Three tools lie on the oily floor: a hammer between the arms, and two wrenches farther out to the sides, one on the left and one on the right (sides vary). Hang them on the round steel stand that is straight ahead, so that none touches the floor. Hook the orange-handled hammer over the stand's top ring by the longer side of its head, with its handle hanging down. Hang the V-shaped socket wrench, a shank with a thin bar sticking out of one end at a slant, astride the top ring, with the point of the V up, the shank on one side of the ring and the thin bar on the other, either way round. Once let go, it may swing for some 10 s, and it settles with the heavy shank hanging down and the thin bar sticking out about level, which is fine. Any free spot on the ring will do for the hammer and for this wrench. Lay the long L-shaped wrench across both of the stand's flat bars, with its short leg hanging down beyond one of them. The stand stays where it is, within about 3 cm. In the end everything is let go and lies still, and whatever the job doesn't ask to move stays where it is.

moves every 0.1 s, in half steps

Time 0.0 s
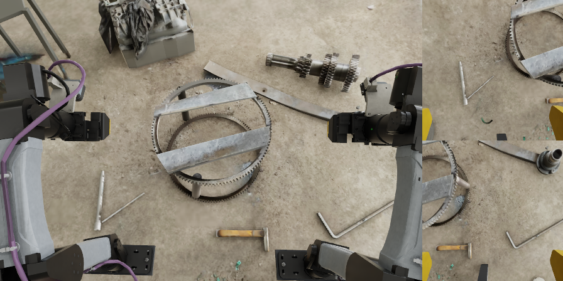C564 R583649329497588547600504498093 L422650335503587549600499496093

R516526500498506500500
R532552500496514503500
R536558499496516503500
R542552498500518500500
R545544502506518499500
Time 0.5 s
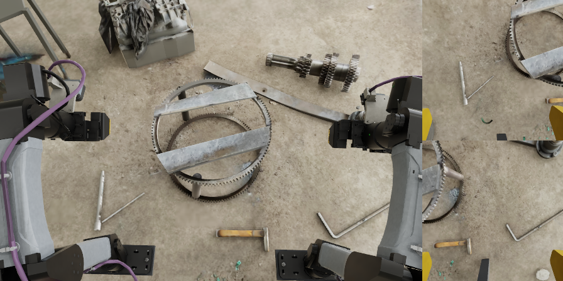C564 R589661329498592540599506491093 L422650335503587549600499496093

R549552501506520499500
R539536503506518497500
R537536503508516497500
R543540502508518497500
R552556497504522499500
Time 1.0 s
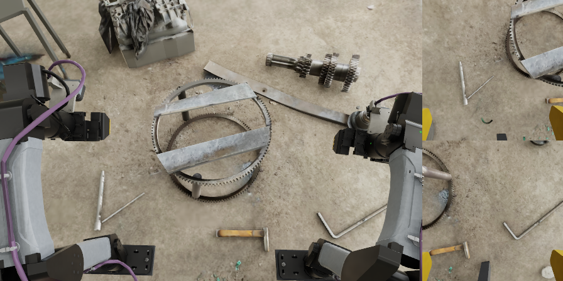C564 R596674327501593537598507479093 L422650335503587549600499496093

R540540500506518497500
R539540503506518497495
R543548502504518497495
R552564497502522498500
R542550498502518498500
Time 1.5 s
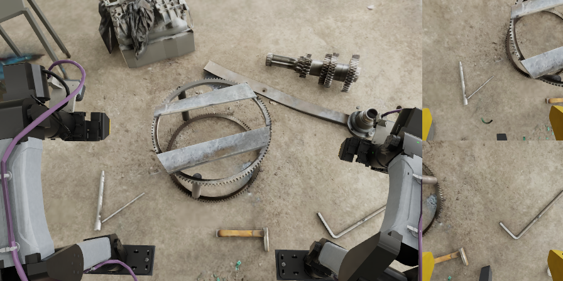C564 R603686326505593536595507468089 L422650335503587549600499496093

R540554500502518498494
R544558500502520498494
R550572493500522500500
R542558494500518500500
R540556495500518498493
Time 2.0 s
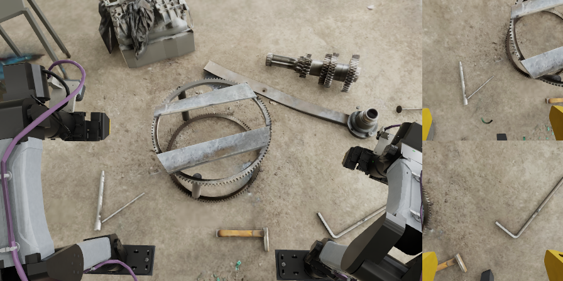C564 R610699323508594534590508458082 L422650335503587549600499496093

R542558496501518496493
R547572489500520498500
R539560489500518498500
R539558489502518498494
R541558490501518496494
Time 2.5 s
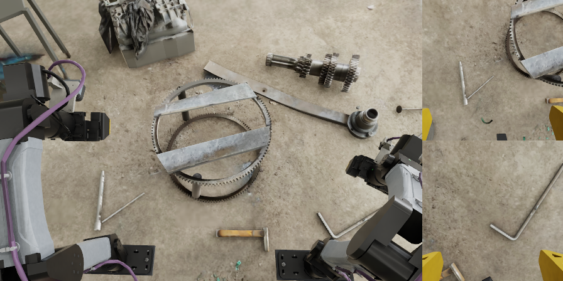C564 R616711321511594532586508449073 L422650335503587549600499496093

R546572485499520496500
R537560487500518498500
R539556487501518496493
R542558486503520495493
R548572479501522496500
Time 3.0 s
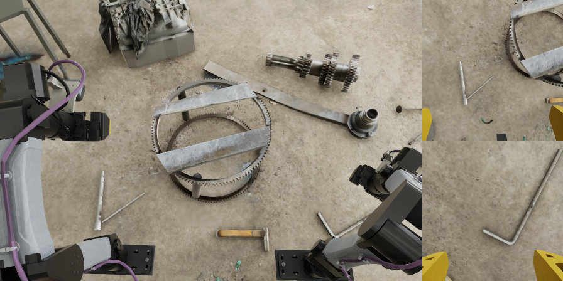C564 R622725317514595529579507440065 L422650335503587549600499496093

R536560481499518496500
R538556481501520496493
R542556482503522494493
R547570473501526494500
R535558477499520496500
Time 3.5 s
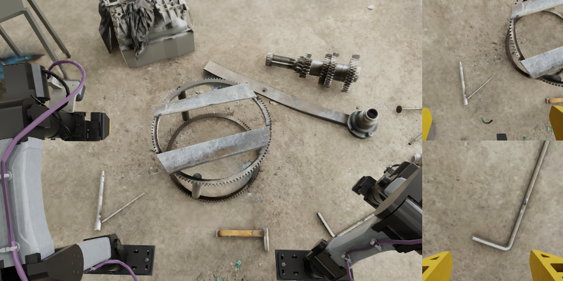C564 R627738312517595526571507430059 L422650335503587549600499496093

R535556477501520496495
R541558478503522494495
R544572468501526494500
R530560472499520496500
R531558474501520494500
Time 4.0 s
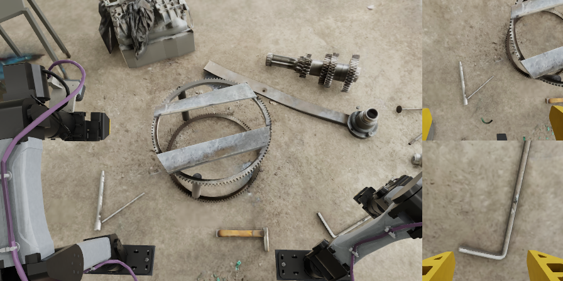C564 R633751307520595524562506422054 L422650335503587549600499496093

R535558475503522492500
R536568469501524494500
R530568468499522496500
R531556477501518494500
R535542489503514492500
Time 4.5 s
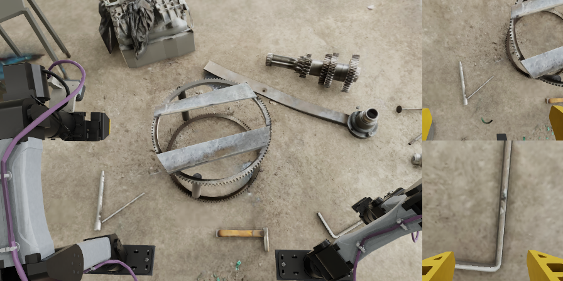C564 R635764301523595521553506415054 L422650335503587549600499496093

R536524497503510492500
R532520500503510492500
R528520500501508494500
R520526497499508496500
R515526494500506498500
